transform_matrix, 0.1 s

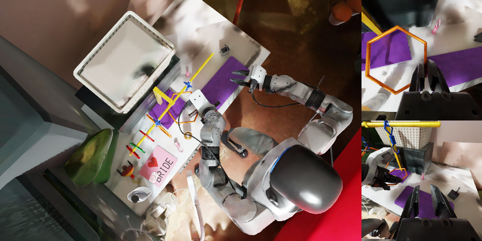R 282 -213 146, 88 36 -32, 37 -93 -1, 20. L 335 -78 61, 59 -26 -76, -26 -96 13, 6. Camera 246 141 1170, 8 -11 -99, -78 -63 0
right matrix: 0.301 0.373 0.878 0.282 0.111 -0.928 0.356 -0.213 0.947 -0.010 -0.321 0.146; gripper: 0.020
left matrix: 0.763 -0.255 0.593 0.335 -0.119 -0.959 -0.259 -0.078 0.635 0.127 -0.762 0.061; gripper: 0.006

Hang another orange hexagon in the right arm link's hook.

right matrix: 0.301 0.373 0.878 0.282 0.113 -0.928 0.356 -0.212 0.947 -0.008 -0.321 0.146
left matrix: 0.723 -0.234 0.650 0.335 -0.010 -0.945 -0.328 -0.092 0.691 0.230 -0.685 0.077; gripper: 0.000
